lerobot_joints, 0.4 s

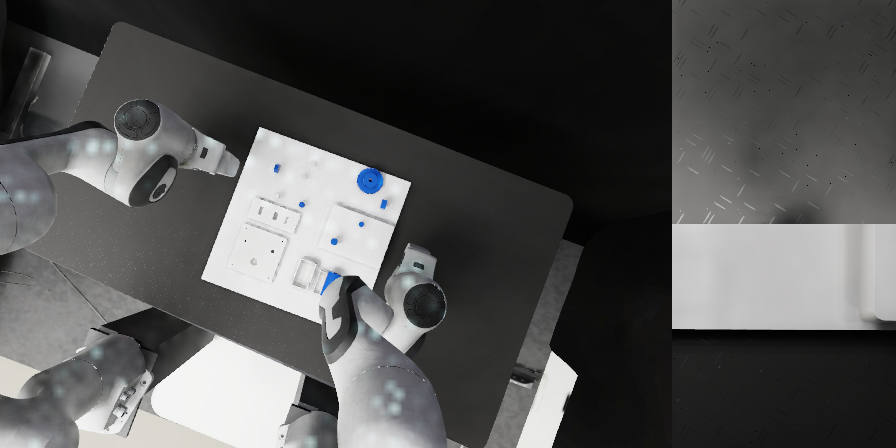R joints 5 22 -8 -151 20 173 -66, 402 -299 17, 0 -1 -100, 100 0 0, 75. L joints 5 27 -7 -132 9 159 35, 517 225 39, 0 0 -100, 1 -100 0, 38. Camera 448 -132 910, 4 2 -100, 35 -94 0
{"right_j1.pos": 5.5, "right_j2.pos": 22.0, "right_j3.pos": -7.8, "right_j4.pos": -151.5, "right_j5.pos": 19.8, "right_j6.pos": 172.8, "right_j7.pos": -66.3, "right_grip.pos": 96, "left_j1.pos": 4.9, "left_j2.pos": 27.4, "left_j3.pos": -6.8, "left_j4.pos": -132.1, "left_j5.pos": 9.1, "left_j6.pos": 159.4, "left_j7.pos": 35.1, "left_grip.pos": 49}

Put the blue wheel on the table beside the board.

{"right_j1.pos": 18.3, "right_j2.pos": 11.9, "right_j3.pos": -19.3, "right_j4.pos": -150.9, "right_j5.pos": 12.6, "right_j6.pos": 161.5, "right_j7.pos": -42.1, "right_grip.pos": 97, "left_j1.pos": 6.4, "left_j2.pos": 17.6, "left_j3.pos": -8.6, "left_j4.pos": -137.7, "left_j5.pos": 6.0, "left_j6.pos": 154.8, "left_j7.pos": 37.8, "left_grip.pos": 49}
